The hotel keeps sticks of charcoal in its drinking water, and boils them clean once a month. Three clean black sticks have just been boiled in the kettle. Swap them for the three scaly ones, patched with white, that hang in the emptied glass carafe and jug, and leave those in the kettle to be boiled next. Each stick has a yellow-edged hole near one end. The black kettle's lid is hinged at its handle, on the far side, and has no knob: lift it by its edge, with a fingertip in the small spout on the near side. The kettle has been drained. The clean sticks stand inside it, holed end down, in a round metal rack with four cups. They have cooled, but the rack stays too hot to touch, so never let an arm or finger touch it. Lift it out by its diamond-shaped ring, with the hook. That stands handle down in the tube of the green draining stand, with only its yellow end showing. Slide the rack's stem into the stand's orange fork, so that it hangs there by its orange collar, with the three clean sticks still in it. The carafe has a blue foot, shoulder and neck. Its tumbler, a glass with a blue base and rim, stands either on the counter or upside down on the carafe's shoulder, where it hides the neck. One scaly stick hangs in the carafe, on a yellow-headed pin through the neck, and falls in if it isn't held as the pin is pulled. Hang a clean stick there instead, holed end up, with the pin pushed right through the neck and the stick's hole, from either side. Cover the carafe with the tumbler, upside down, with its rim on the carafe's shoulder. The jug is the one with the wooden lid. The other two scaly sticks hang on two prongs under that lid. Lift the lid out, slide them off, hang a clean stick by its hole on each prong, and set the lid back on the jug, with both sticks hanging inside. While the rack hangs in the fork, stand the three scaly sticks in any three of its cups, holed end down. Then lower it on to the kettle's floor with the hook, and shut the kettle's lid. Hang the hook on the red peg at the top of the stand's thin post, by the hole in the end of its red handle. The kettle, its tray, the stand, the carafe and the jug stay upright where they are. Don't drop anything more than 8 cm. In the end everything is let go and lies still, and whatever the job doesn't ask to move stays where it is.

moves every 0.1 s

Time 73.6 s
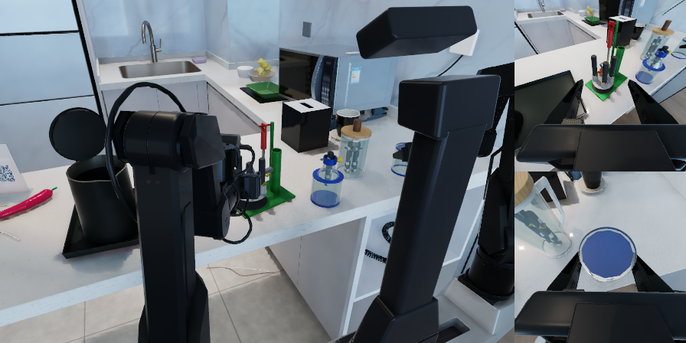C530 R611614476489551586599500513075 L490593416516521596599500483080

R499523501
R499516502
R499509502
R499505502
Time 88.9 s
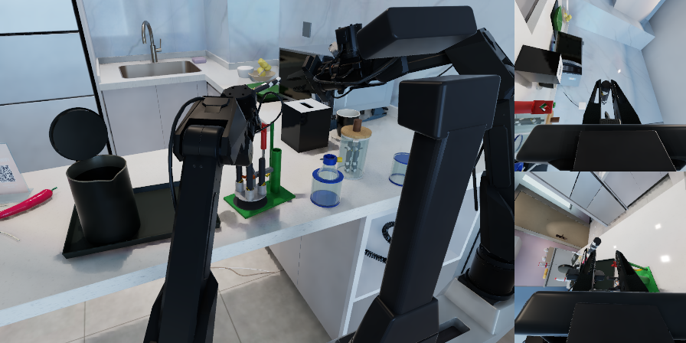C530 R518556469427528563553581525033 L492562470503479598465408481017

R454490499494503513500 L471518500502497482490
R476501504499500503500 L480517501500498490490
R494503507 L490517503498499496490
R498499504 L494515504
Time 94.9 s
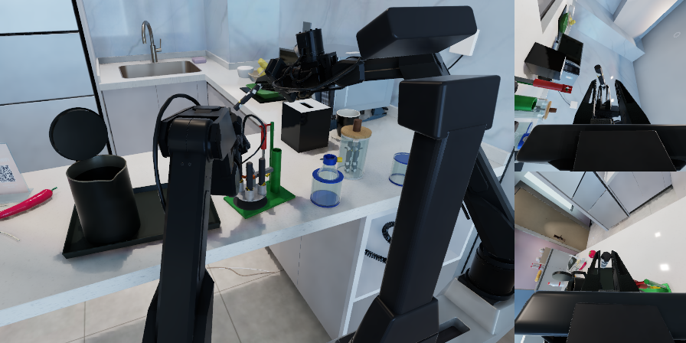C530 R499560473430527566562568538017 L482572452499483598453413484032

R465529466526490464490 L473492460497499499500
R469534461526488461490 L481492470
R474536458525486459490 L488493480500499500500
R488533468513490473490 L493496490
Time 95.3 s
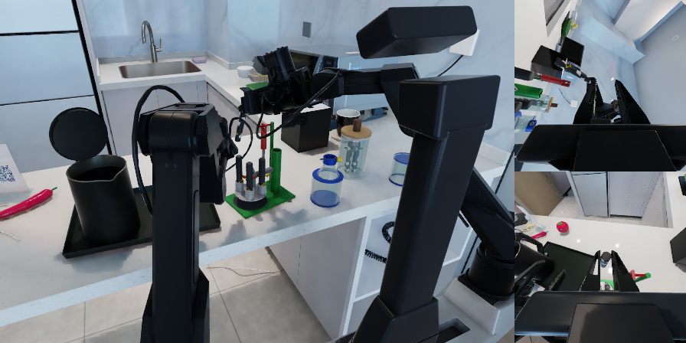C530 R489573459438540567576511564017 L477570442498485599453413486032

R499530479502496487490 L495498496
R511528490498500491490 L497498499
R512525491497500493490 L497499500
R512524490497500493490 L497499500
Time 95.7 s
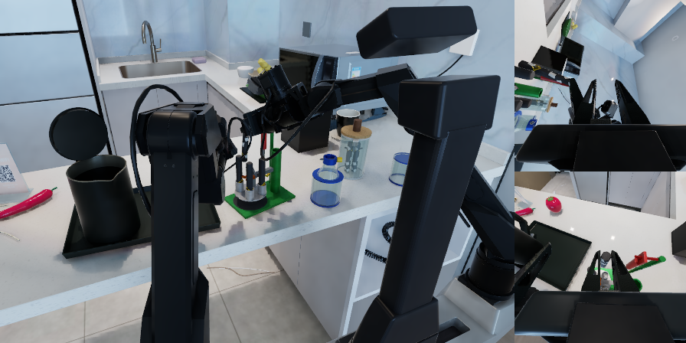C530 R492584455443550565576502565017 L476570441498485599453413486032

R512527490496500493490 L497500500
R508521491497499495490 L498500500
R506515493498499496490
R503505495
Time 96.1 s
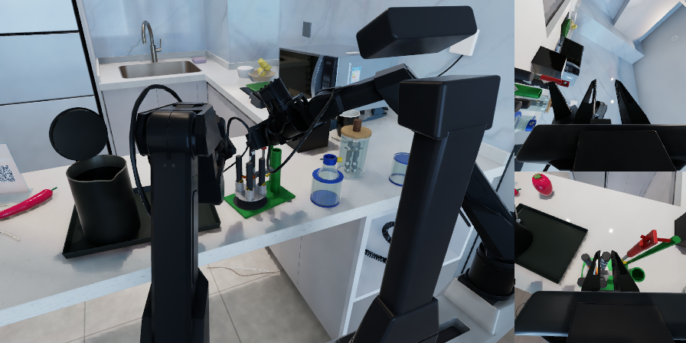C530 R495592453446556563576499565017 L476570441497485599453413486032

R500500496
R500498497
R499499498
R500499498
R500499498
R500499498
hold
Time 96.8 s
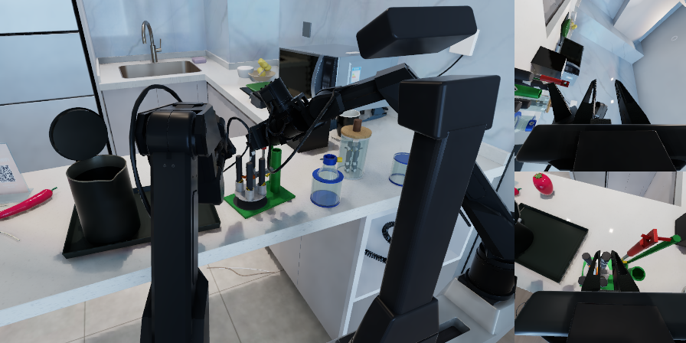C530 R495592452446556563576499565017 L476570441497485599453413485032

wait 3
R499502502
R498503505
R498503504
R498504504
R499505507
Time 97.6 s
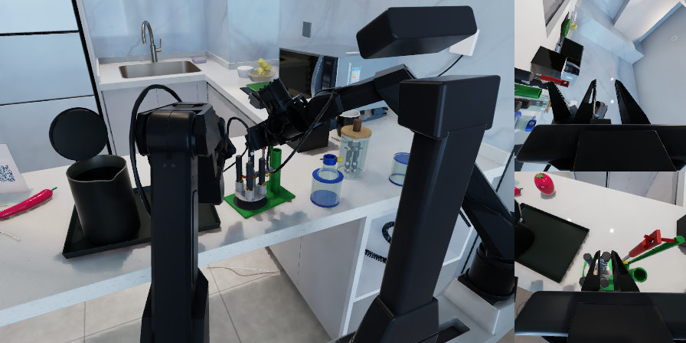C530 R494592452445556563575500566017 L476570441497485599453413485032

R499504506
R500503505
R500504503
R501507503
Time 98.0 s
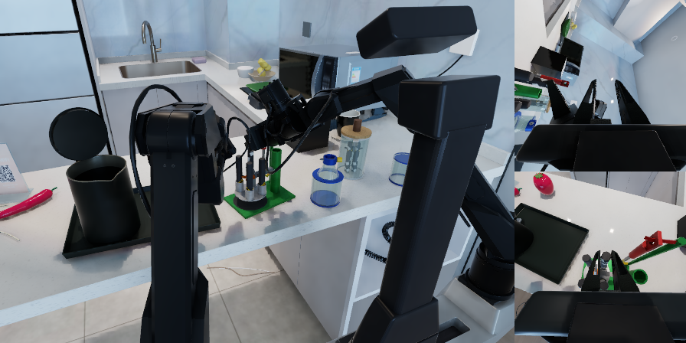C530 R494593453445555563575500566017 L476570441497485599453413485032

R501507503
R501508503
R500507503
R501510503
